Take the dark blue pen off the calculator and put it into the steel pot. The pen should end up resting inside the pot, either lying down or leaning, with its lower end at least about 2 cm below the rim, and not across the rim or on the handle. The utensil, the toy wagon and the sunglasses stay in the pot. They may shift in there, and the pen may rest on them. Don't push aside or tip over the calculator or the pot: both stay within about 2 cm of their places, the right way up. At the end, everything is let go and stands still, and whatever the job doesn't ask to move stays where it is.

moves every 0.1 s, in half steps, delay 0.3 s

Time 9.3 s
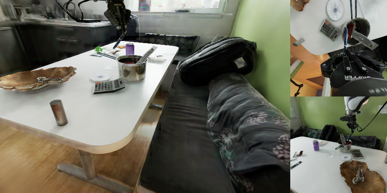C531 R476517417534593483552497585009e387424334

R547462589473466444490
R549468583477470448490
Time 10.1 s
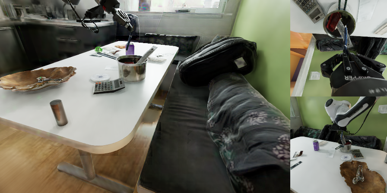C531 R483519440569570482524502597009e383443349

R520454504498500488490
R516454500498500490490
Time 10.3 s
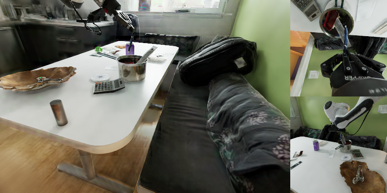C531 R485519442571568483522501598009e384446350

R514456498498502490490
R514456496498502490490
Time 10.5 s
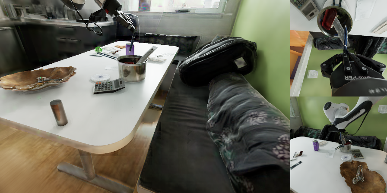C531 R485519443571568483522501598009e384447350

R510464494498502492490
R504476492498502494490
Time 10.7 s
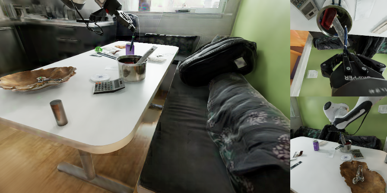C531 R486518443572568484522501598009e384447350

R498486494
R494494494
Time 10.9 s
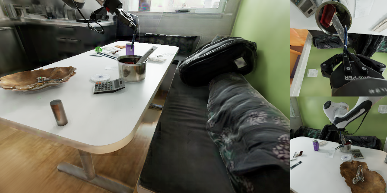C531 R487515443573566483522500598009e384447350

R494496496
R494498496
